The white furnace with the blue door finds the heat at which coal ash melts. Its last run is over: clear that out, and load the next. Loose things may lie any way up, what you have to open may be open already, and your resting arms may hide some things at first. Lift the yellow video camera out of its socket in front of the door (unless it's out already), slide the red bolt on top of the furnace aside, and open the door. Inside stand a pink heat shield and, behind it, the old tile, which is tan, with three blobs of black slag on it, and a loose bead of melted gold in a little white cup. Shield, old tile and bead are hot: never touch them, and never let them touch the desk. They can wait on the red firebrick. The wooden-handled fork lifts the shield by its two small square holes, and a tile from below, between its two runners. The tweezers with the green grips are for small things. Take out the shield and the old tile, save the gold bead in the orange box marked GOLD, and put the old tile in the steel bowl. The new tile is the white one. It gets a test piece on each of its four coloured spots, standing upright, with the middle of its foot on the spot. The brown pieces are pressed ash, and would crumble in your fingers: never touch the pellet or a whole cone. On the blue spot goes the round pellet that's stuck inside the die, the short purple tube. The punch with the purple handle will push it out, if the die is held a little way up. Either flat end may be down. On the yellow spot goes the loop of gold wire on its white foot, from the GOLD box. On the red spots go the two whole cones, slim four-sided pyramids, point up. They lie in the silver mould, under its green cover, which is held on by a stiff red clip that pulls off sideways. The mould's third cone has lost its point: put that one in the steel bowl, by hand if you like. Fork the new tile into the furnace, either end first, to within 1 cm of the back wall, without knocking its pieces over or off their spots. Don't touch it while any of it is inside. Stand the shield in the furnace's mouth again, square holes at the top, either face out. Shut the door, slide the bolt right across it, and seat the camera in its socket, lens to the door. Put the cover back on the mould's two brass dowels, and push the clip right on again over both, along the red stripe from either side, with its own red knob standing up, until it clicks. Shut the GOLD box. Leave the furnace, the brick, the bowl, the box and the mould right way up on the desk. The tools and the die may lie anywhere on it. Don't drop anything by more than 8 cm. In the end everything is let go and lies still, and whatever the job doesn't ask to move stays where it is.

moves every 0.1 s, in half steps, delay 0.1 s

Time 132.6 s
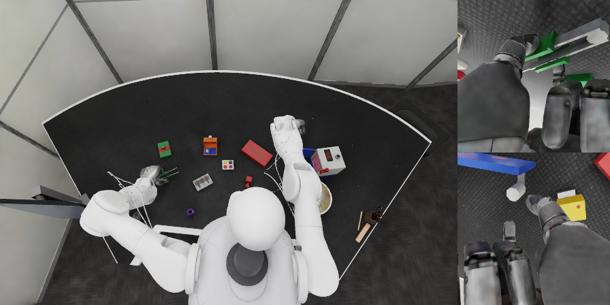C567 R588788389538586466432501426032e566719305 L412816345522597512454500589028e399701278

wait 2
L500500504500498500500e502500504
L495500510500494502500e509498511
L487498521498490504500e516494521
L482494533498486506500e524492530
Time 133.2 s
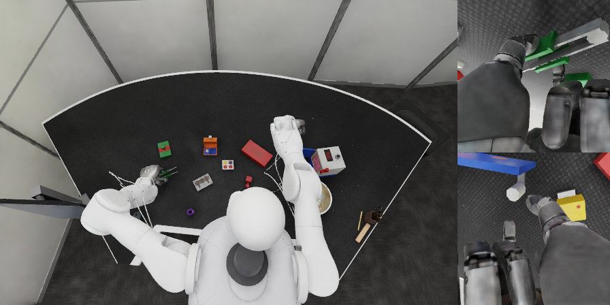C567 R588788389538586466432501426032e566719305 L411816346521597512451500587028e401701280

L481492543499480508500e533490538
L481492549499478508500e539490545
L488488557498476506500e548492549
L494486561498474506500e556492552
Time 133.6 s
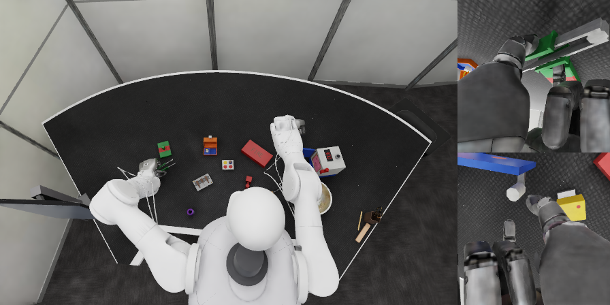C567 R588788389538586466432501426032e566719305 L407814356514598514438498578028e408699288

L505484564500474506500e562494552
L515484565502472506500e568498551
L529484564504472504500e574500547
L540486561504474502500e575504543
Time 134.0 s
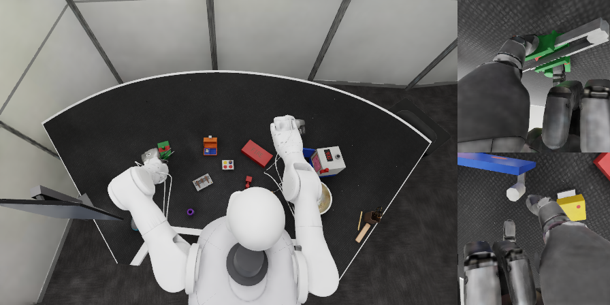C567 R588788389538586466432501426032e566719305 L408810370507598517423494563028e421698299

L552488556504476500500e577506539
L564492550504478498500e579508532
L569496543504478494500e574510527
L573498535503480492500e570510521
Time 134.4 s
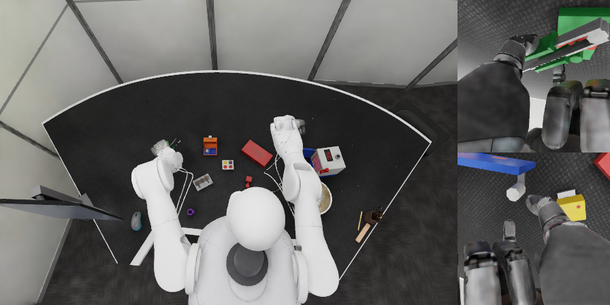C567 R588788389538586466432501426032e566719305 L420808382505597522412494547028e437699306

L572500527502484494500e563510516
L568502521502488494500e555510510
L559504514502490494500e545508507
L543504507500492494500e532506504
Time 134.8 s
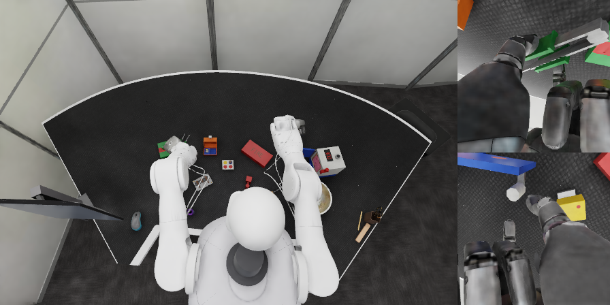C567 R588788389538586466432501426032e566719305 L436808388507597524406498535028e450701309

L524502504e518504503
L508502501e506502502
hold
hold
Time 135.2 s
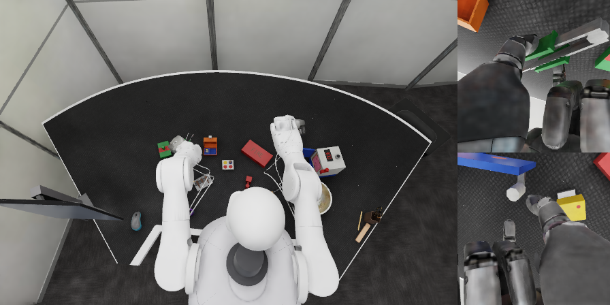C567 R588788389538586466432501426032e566719305 L439808388509597524406500534028e453702310

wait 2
L500512500
L500524502502500500500
L502522500
L500518500
L500518502
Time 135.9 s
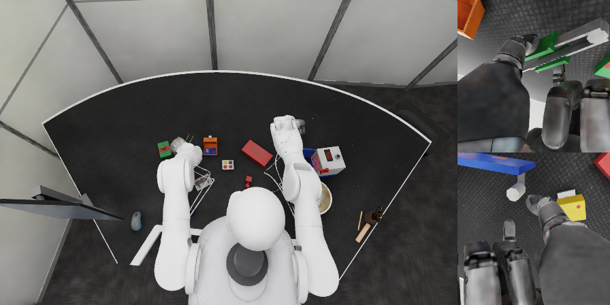C567 R588788389538586466432501426032e566719305 L439812388509597525406500534028e454705310

L500520500
L500520500
L500520500
L500520500e512518501
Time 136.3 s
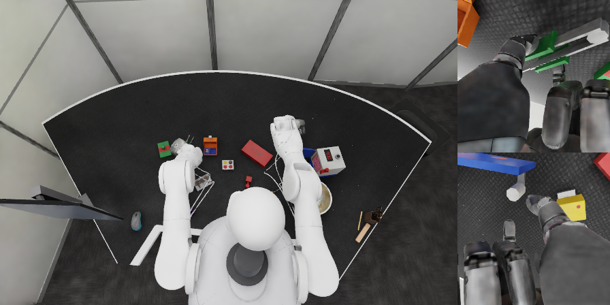C567 R588788389538586466432501426032e566719305 L439816388509597525406500534028e454709310

L500520500e514518501
L504520500
L502520500
L500520500
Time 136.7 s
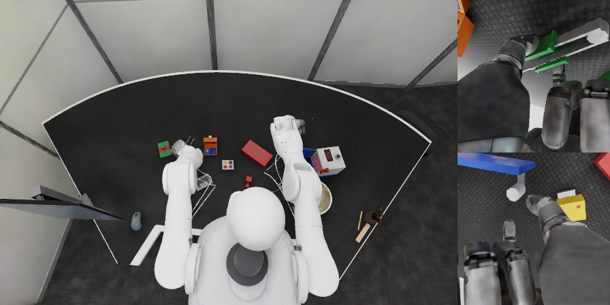C567 R588788389538586466432501426032e566719305 L439820388509596525406500534028e455713310

L500514500
L500508500
hold
hold
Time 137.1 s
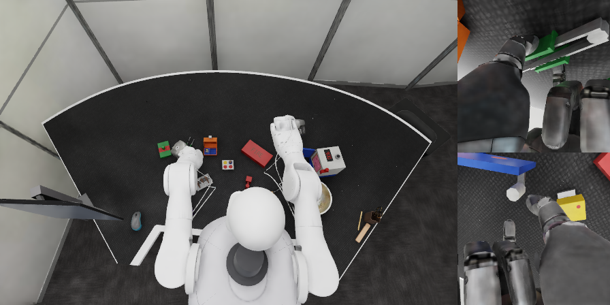C567 R588788389538586466432501426032e566719305 L439823389509596525406500534028e455716310

L502500500500500498532
L502500500500500498532
L500500500500500500515
hold
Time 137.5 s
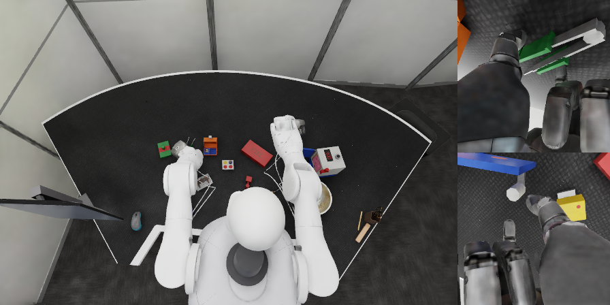C567 R588788389538586466432501426032e566719305 L439823388509596525406500534057e455716310

hold
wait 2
L499500488
L498500476
L498498472
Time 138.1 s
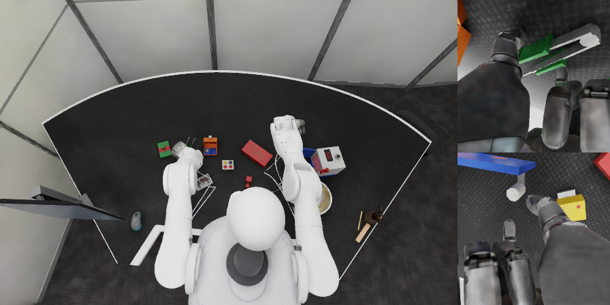C567 R588788389538586466432501426032e566719305 L439823387509596525406500534058e455715310

L498498472
L496500478
L496500478
L498498474
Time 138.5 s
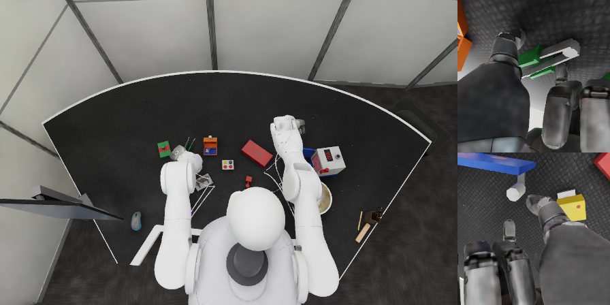C567 R588788389538586466432501426032e566719305 L438823381509596525406500534058e454711310

L498498472
L498498474
L498500478
L511500483
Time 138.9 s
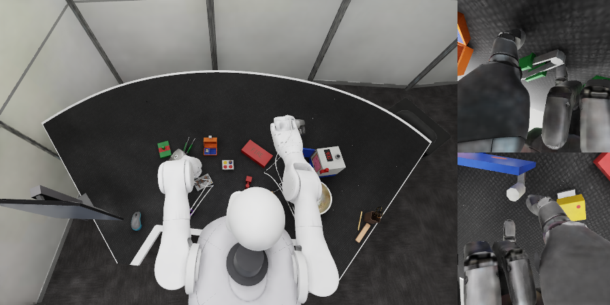C567 R588788389538586466432501426032e566719305 L438823375509596525406500534058e453708310

L521498488
L525498490
L525500488
L523500490
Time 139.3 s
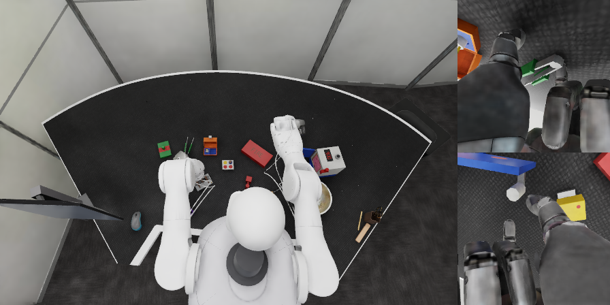C567 R588788389538586466432501426032e566719305 L442823372509596525406500534058e454707310

L524500494
L526500498
L528500498
L526500496
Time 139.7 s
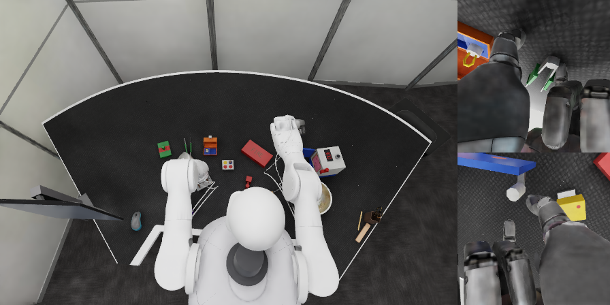C567 R588788389538586466432501426032e566719305 L447823371509596525406500534058e457706311

L524500500
L525498506
L525500506
L522502504e524504500
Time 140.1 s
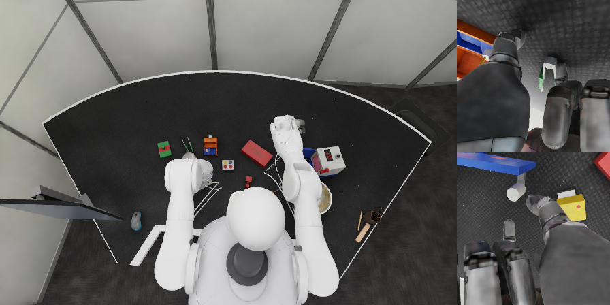C567 R588788389538586466432501426032e566719305 L452823372509596525406500534058e460706311

L516502503
L506490500
L494480494
L494474498
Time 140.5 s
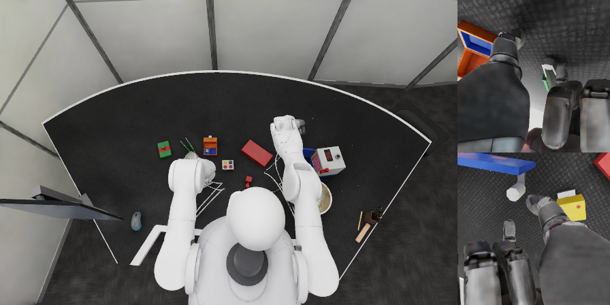C567 R588788389538586466432501426032e566719305 L455822372509596525406500534058e463705310

L498472500
L500470500
L500472500
L500480502
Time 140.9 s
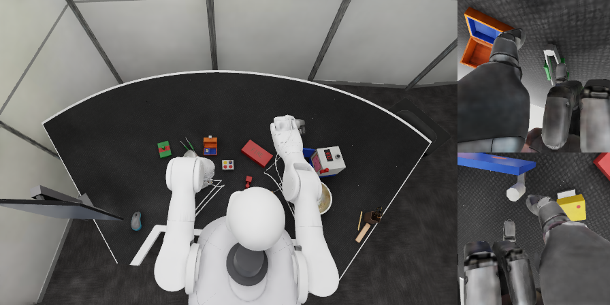C567 R588788389538586466432501426032e566719305 L454816371509596525406500534058e462700310

L500492502
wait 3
L500500500e500500500
L498496506502506502500e498500500
L497494514504512506500e498502500
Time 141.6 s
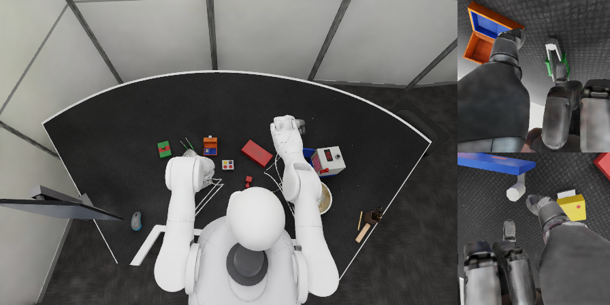C567 R588788389538586466432501426032e566719305 L454814372509596525406500535058e462698310

L496490522505516510500e498502500
L494488527505520512500e498504500
L494486530507524514500e496504500
L494484534507530516500e496504500
